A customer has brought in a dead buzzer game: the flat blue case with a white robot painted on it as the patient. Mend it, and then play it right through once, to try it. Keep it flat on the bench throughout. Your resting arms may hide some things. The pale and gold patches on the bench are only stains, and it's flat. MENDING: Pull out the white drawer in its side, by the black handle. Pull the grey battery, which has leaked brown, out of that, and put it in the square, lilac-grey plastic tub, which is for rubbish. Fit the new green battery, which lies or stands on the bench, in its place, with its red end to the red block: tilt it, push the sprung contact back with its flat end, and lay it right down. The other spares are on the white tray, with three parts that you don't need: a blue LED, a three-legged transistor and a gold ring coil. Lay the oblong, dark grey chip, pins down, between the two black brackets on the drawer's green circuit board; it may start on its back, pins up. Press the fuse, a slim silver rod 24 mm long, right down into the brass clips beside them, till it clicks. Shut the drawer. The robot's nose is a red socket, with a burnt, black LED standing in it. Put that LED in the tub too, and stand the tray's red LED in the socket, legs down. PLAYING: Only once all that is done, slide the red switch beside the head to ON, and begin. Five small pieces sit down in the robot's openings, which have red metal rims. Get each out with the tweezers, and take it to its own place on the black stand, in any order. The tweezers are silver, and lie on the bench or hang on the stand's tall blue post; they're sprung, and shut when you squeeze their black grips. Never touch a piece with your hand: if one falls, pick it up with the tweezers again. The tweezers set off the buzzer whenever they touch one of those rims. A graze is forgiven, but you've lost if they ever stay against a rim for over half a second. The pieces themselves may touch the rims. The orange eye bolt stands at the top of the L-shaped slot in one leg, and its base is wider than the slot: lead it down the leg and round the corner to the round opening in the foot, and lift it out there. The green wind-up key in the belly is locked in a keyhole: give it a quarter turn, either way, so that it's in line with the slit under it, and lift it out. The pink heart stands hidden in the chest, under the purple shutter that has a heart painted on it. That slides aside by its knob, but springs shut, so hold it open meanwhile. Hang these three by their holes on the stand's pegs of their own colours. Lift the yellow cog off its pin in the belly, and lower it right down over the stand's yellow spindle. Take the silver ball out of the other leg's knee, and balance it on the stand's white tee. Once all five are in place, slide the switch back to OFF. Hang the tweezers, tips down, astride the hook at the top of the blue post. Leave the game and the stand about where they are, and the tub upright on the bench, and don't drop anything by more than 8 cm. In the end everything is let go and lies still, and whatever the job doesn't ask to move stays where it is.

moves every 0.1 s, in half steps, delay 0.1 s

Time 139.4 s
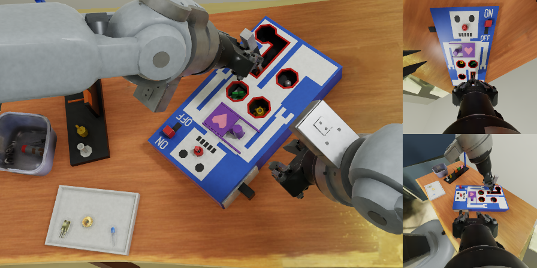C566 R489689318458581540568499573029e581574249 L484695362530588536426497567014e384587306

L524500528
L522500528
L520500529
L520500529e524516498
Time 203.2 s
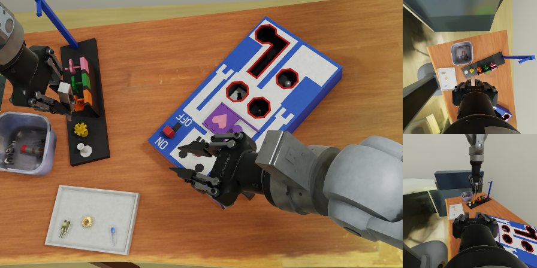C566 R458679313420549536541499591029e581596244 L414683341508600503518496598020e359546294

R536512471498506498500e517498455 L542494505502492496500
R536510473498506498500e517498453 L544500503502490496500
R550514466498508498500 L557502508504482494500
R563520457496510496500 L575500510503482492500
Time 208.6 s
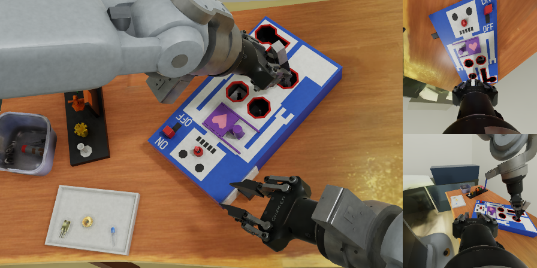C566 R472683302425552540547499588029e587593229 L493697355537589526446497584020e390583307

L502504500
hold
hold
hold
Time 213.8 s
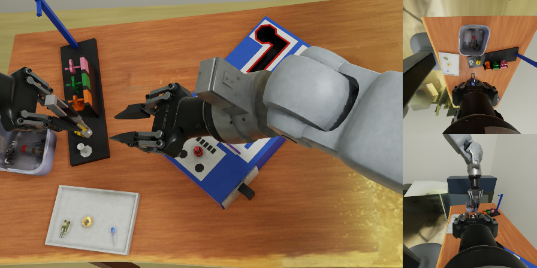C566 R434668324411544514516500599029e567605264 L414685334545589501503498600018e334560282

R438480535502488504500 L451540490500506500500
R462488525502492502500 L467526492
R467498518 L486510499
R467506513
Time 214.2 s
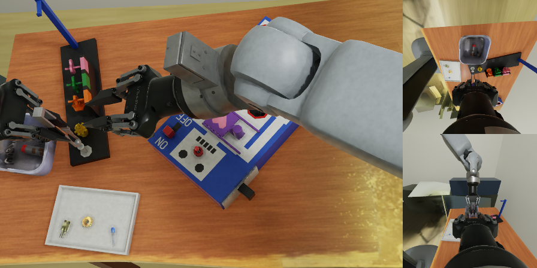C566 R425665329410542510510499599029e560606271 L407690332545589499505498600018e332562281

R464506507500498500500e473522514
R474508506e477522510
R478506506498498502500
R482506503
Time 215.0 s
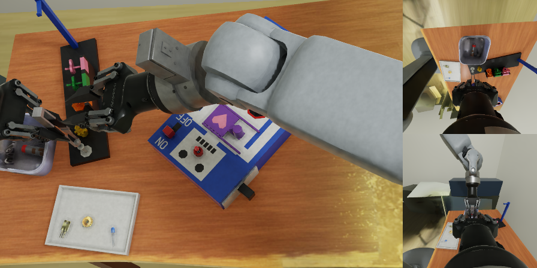C566 R417667331409541508508499600029e554610275 L407690332545589499505498600018e332562281

R488504503
R494502502
hold
hold
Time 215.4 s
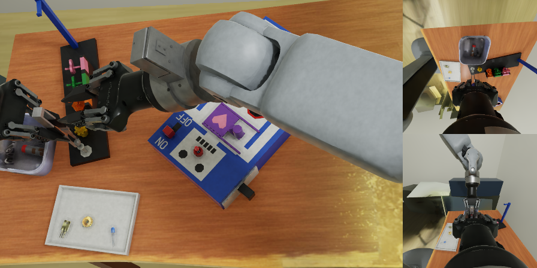C566 R416667331409541507508499600029e552611276 L407690332545589499505498600018e332562281

hold
R488506499 L500502500
R476512500 L500506498500502500500
R472516498 L500510500
R476516498 L500510500
R484512501 L500508502
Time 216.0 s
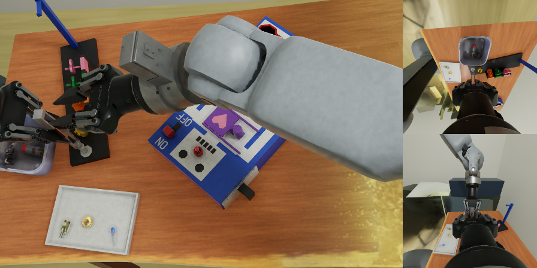C566 R411669331409541507507499600029e549612278 L407692332545589499506498600018e333562282

R486510501 L502506502
R488510501 L502506502
R488510499 L502504502
R490508501 L502504504
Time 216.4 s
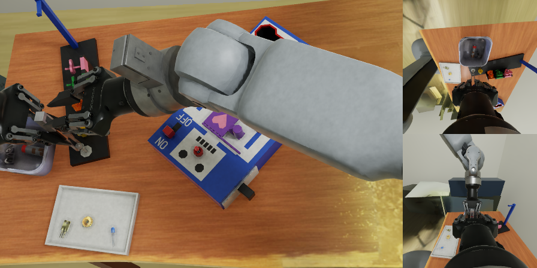C566 R408670332409541507507499600029e546613279 L407693332545589499506498600018e333563282

R490508501 L502502502
R490508501
R490508499
R496506500
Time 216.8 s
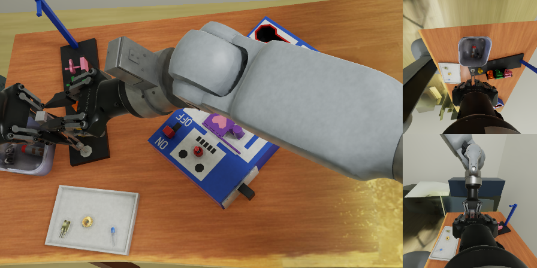C566 R407671332409541507507499600029e545614279 L407693332545589499506498600018e333563282

hold
hold
hold
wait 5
R500500500500500500481
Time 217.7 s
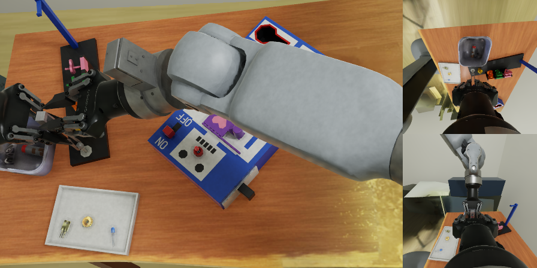C566 R406672332409541507507499600029e545614279 L407693332545589499506498600018e333563282

R500500500500500500481
R500500500500500500486
R500500500500500500495
R500500500500500500495
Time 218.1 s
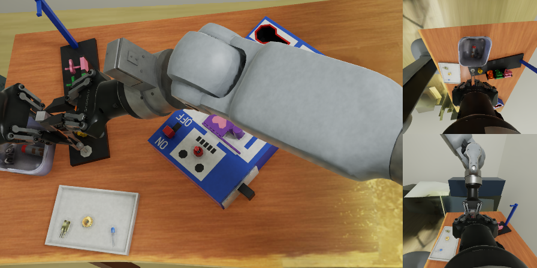C566 R406672332409541507507499600015e545614279 L407693332545589499506498600018e333563282

R500500500500500500495
R500500500500500500505
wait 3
L500500500500500500514
hold
L500500500500500500496
L498500500500500500490
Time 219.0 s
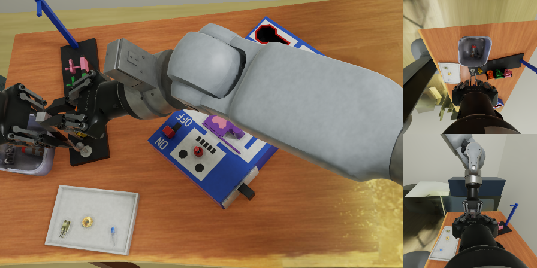C566 R406672332409541507507499600015e545614279 L407693332545589499506498600027e333563282

L498500502500500500492
hold
hold
hold
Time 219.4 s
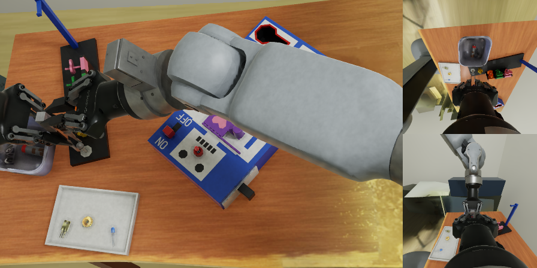C566 R406672332409541507507499600015e545614279 L407693332545589499506498600020e333563282

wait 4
R500500500500500500515
R500500500500500500515
R500500500500500500512
hold
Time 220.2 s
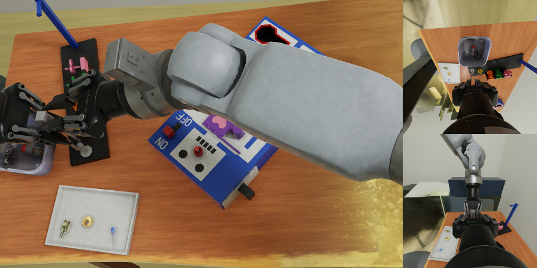C566 R406672332409541507507499600028e545614279 L407693332545589499506498600020e333563282

hold
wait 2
R510494499
R522488498
R546478497
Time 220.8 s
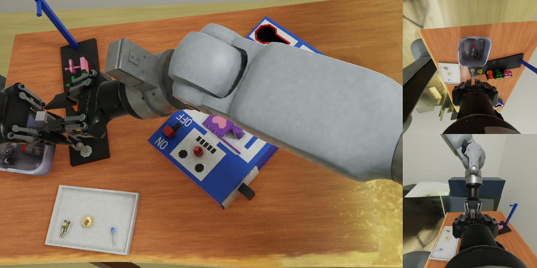C566 R408671332409541507507499600029e547613278 L407693332545589499506498600020e333563282

R562470495
R548476496
R542496497495510490500 L500492498
R546512493488518479500e534492475 L500484498
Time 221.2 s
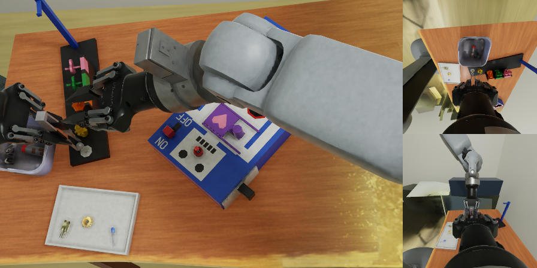C566 R419669332411544510511500599029e554610275 L407693332545589499506498600020e333563282

R548518494486522475500e530494476 L500472502
R536518493488522477500 L500466502
R531526490488522477500 L500458502
R531524492488524477500 L500456500
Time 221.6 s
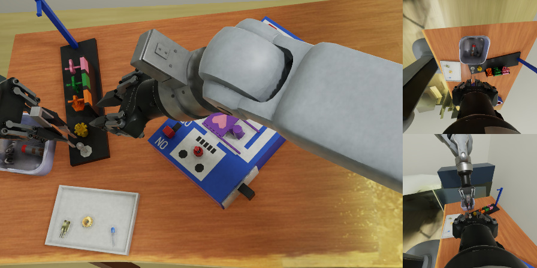C566 R427674332422560518526505596029e558609272 L407688332545589499506498600020e332561280

R532522496490524479500 L495466514500484500500
R530524494490524479500e501482508 L492480525500468500500
R531528492490526477500e497480512 L490488529500462500500
R534528493494524476500 L492490529498462500500
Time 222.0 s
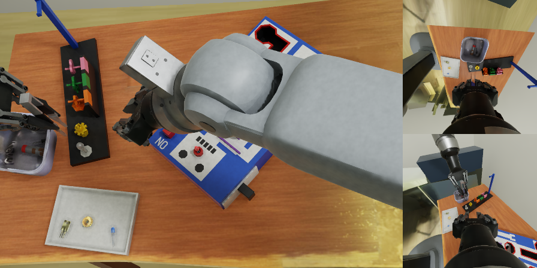C566 R435680332440575528549506587029e559607272 L405683336544590507488499599020e328559276

R529526490494524478500 L492492531498462502500
R529530490492526479500e482456533 L492492531500462502500e481516481
R525544492495520480500e478474530 L496492528500466500500e481518481
R522560496497516486500 L496496524500468500500
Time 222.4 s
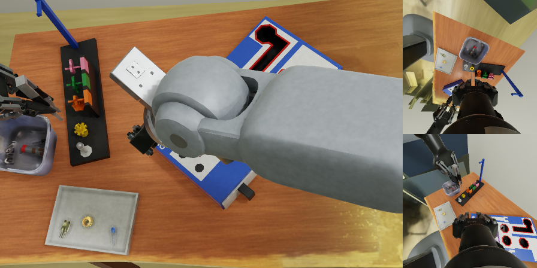C566 R441686332458584534564501577029e556603276 L403681342539590517461499592020e325561273

R516554495497512490500 L497498516500478500500
R506528494498506496500e487482517 L497498516498474500500
R498506496e492460521 L492498527498466500500
L494496531500464500500
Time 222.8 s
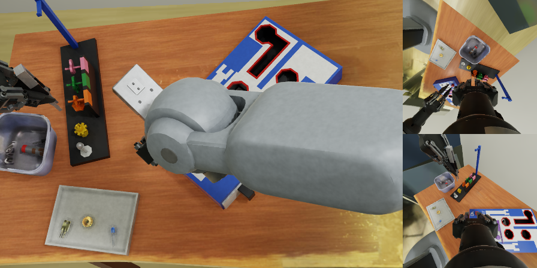C566 R443693331463586535568500573029e553602279 L402681347534591524442500582020e324563272

L494498529500462502500
Re491464517 L496500526498462502500
Re488452523 L498498528498464502500
L496498530500464502500
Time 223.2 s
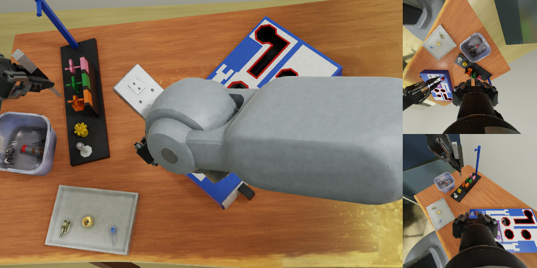C566 R443693331463586535568499573029e552596281 L401681353525591532421500562020e325565274

L498500530500464500500
Re485458519 L498500530498464500500e526496528
Re482446523 L497500534498462502500e530494532
R504498504 L495498538500462504500
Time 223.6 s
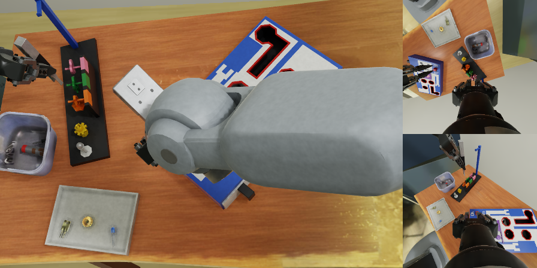C566 R443693331463586535568499573029e551592283 L401681358515592536408500538020e329565279

L497500536500462502500
L497500534500462502500
Re483456517 L497500536500462502500
Re479454518 L499502534500466502500
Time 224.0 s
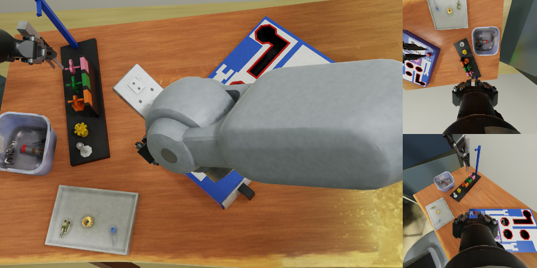C566 R443693331462586535569500573029e549588285 L401681365503592538401499511020e335566285

L496502530500470502500
L494502525500476502500e519518519
L496502520500480500500e515518513
Re485472511 L497502516500484500500
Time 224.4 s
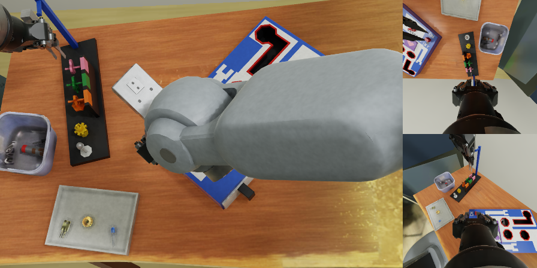C566 R443693331463586535568499573029e548584287 L401682369496593538400498495020e340568289

Re483468511 L497502516500486502500
L497502516500486502500
L497504514500486500500
L497502512500488500500
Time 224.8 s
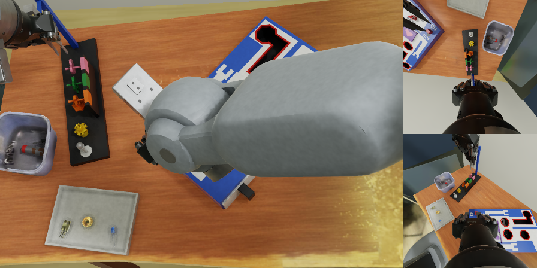C566 R443693331463586535568499573029e546581288 L401683372492593537401498484020e344570292

L497500508500492500500
Re492486505 L498498504
Re492488505 L496500502
hold
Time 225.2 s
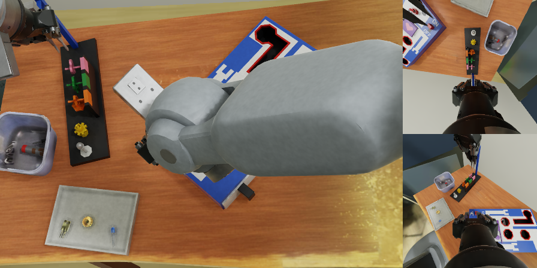C566 R443693331463586535568499573029e545580288 L401683373491593536402498481020e345570293

hold
hold
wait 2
R498514500500500500471 L495500512
R498528500500500500471 L494500523
